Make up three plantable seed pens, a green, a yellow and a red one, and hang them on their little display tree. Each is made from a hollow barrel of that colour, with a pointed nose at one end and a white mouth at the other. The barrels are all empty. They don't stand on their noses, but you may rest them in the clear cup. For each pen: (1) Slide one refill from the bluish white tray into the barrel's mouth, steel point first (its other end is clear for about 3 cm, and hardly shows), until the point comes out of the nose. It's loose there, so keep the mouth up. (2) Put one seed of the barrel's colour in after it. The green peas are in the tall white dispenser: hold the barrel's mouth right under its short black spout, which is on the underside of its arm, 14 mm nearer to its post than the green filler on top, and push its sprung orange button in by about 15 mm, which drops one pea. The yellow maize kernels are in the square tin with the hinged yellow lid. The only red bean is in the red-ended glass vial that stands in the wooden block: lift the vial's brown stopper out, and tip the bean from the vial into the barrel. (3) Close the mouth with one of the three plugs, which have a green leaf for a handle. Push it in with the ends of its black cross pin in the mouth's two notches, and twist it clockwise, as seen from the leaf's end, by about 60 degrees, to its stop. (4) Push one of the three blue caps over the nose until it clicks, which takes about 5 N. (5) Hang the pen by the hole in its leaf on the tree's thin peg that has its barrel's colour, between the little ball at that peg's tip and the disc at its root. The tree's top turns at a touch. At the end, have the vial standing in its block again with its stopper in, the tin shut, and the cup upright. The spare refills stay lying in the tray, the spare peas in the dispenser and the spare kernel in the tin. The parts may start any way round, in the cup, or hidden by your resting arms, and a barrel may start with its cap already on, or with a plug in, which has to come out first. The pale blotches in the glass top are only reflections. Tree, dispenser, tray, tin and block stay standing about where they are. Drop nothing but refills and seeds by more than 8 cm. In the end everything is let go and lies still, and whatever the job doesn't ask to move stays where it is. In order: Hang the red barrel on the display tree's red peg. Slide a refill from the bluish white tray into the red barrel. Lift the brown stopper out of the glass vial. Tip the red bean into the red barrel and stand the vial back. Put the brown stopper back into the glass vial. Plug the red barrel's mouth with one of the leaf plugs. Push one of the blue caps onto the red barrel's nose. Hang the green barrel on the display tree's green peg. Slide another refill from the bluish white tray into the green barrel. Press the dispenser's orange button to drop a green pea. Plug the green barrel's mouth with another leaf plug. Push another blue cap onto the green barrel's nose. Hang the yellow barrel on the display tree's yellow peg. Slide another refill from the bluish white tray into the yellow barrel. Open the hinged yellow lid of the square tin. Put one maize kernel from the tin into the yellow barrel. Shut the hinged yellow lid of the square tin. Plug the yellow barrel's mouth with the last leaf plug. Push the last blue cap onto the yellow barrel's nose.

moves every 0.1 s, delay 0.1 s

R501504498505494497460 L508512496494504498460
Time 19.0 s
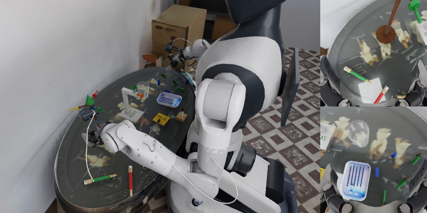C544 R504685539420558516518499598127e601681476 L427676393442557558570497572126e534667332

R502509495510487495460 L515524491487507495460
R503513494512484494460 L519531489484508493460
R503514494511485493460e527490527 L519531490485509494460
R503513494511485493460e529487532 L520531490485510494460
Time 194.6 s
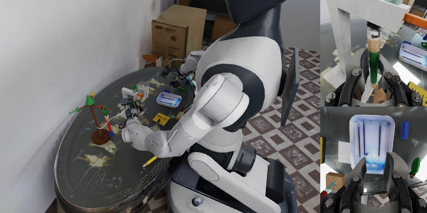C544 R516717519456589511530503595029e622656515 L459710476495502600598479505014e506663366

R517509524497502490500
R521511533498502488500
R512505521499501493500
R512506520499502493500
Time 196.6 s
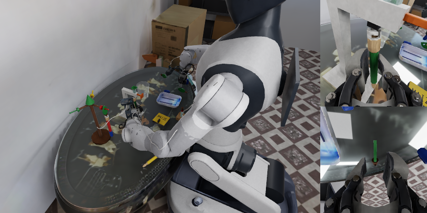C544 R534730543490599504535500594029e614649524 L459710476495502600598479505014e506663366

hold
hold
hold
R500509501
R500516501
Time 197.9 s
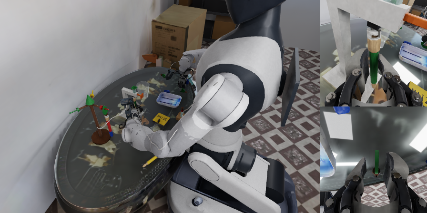C544 R533739543490599504535500594029e612651523 L459710476495502600598479505014e506663366

R501508501
R500505500
R500502499500500499471
R500501500500500499471
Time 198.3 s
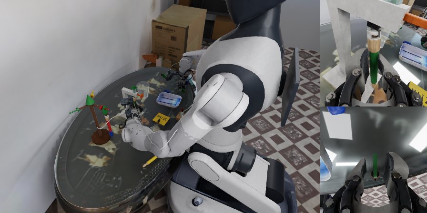C544 R534741543490599504535500594024e611652523 L459710476495502600598479505014e506663366

R500501499500500500483
R501501500500500500495
R501501500500500500495
R501501500500500500495
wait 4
R499486498499499500495 L502501485
R498472496499498501495 L503502470
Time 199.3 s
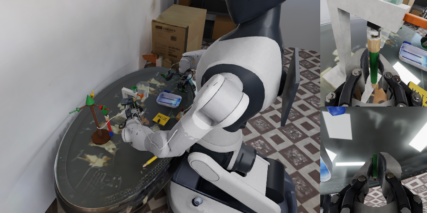C544 R534741543491599504535500594006e611651523 L459710476495502600598479505014e506663365

R495464498499497502495 L503505461500501500490
R490469488497492503495 L512506469501507503490
R484475480494486506495 L520507478501513506490
R487484484496490505495 L514508488500510504490
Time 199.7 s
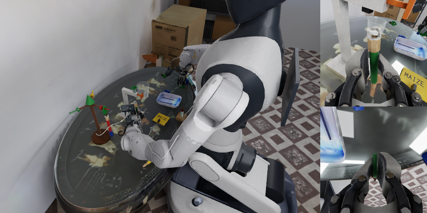C544 R531729539487599498527505596006e613647525 L464712464502500600598482498014e507664356

R488484486496490505495 L514506490500510505490
R485481479494486507495 L522504490501515507490
R488485485496490505495 L516504492501511505490
R489485485496490505495e499492505 L514501492501511505490
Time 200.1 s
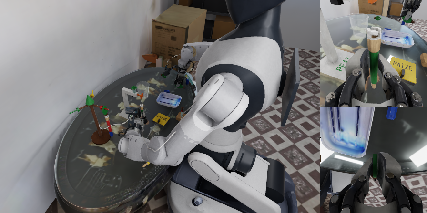C544 R526723532481597488510514599006e614645526 L471713460519500598598490481014e503662357

R486481478494486507495e498491505 L523498490502515506490
R490485485496490505495 L515498493501511504490
R490486484496490506495 L515496492501511505490
R488482477494486508495 L522491489502515507490
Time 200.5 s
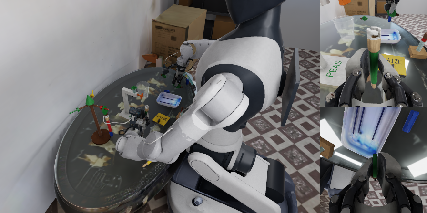C544 R522717525476594478493521598006e613643528 L479712457536499593593498464014e499659359

R490486484496491506495 L515492492502511505490e488491497
R490485484496491506495 L516488492502512505490e486489495
R488481476494486508495 L525485488502517507490
R485476471493484511495 L528476487504519508490
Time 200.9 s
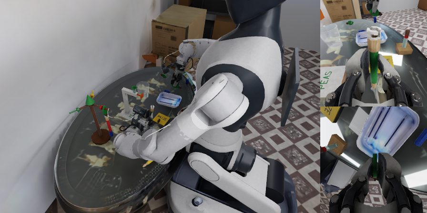C544 R518711516472590467475527593006e613643528 L487708453552500585585506448014e495656357

R486477471493484511495 L528472488505519507490
R488479473494486511495 L525470488504517506490
R489480475494488510495e495499502 L523470489504515506490
R492485480495490507495 L518476491503512505490
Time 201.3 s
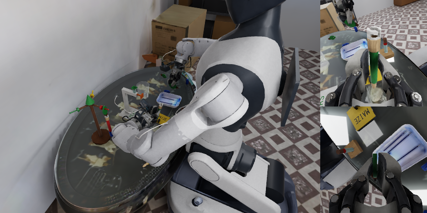C544 R514703505468581451452530582006e611644528 L498698449572501570568517429014e489651353

R493485479496489508495 L509487496502507502490e489487499
R491481473494487511495 L502497498e491490502
R494486480495491507495 L499503498
R494485481496491507495 L499502498
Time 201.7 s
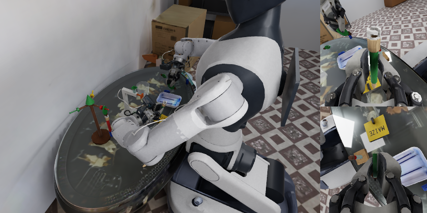C544 R511696496467573440436530571006e609645528 L502693448577502563562521424014e486647352

R493482475495488510495
R494486480496492508495
R495486480495492508495
R495482474494488511495 Le495494500
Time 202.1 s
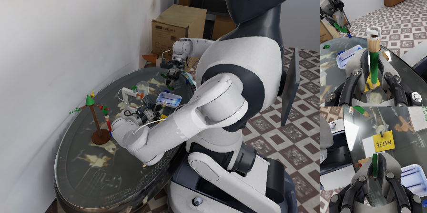C544 R509691488468566432425526561006e607647527 L501693447577502563561521424014e486646352

R495486480495492508495 Le494493501
R495486481496492508495 L500502499
R495481474494489511495
R496485479495492509495
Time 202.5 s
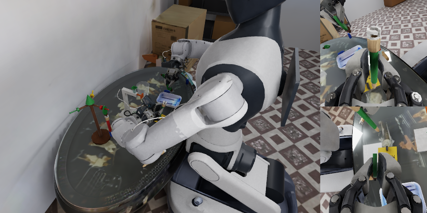C544 R508685479470556423414520548006e605648527 L501693447577502563561521424014e484645353

R499488480496491509495e490448528
R501486476496489511495
R502487480497490509495e482454519
R503485477496489510495e482467512
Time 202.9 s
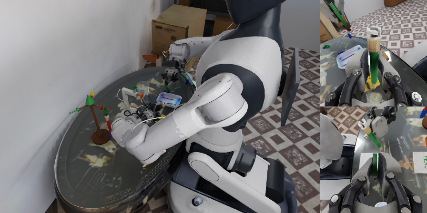C544 R506679470471546416408511537006e600636533 L501693447577502563561521424014e484645353

R502483473495489511495 Le496495500
R501488479496492508495 Le495494501
R500487477496492509495 L500501499
R500484473495491511495 L500501499
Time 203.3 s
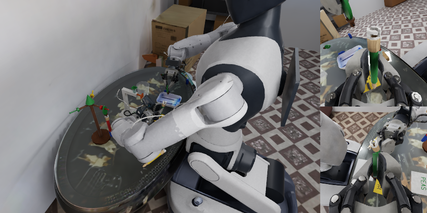C544 R506673461477537410403500525006e594629536 L501693448577502563562521424014e483644353

R500485476495492509495
R501488479496493507495e488498500
R501489481496494507495e488496500
R501490482497495507495
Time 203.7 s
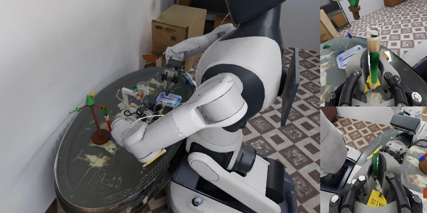C544 R506667452482527406402488515006e590631535 L501693447577502563561521424014e483643353

R501492485498496506495
R501493488498496505495
R499498490498497504495
R498502492498498503495e489494500
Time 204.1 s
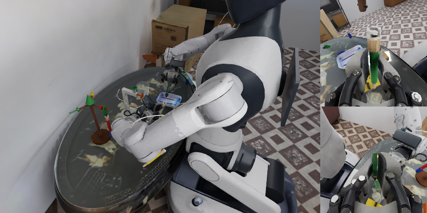C544 R507664446486523404402481510006e587631535 L501693447577502563561521424014e483643353

R498504494498498503495e488492501
R499505495500497503495 Le496495500
R498504494499498502495 Le496495501
R497504494499498503495
